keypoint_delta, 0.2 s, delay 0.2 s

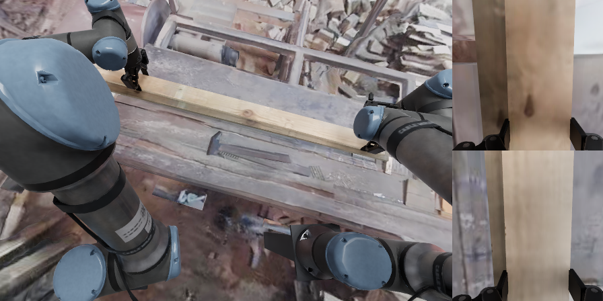R 505 699 284, 1 100 -3, 28 2 96, 66. L -293 713 517, 1 100 -3, 28 3 96, 66. Camera 750, 3 94 33, 100 -3 0

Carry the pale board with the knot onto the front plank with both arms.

R500478500505500517495499482 L500477500495500482505501516
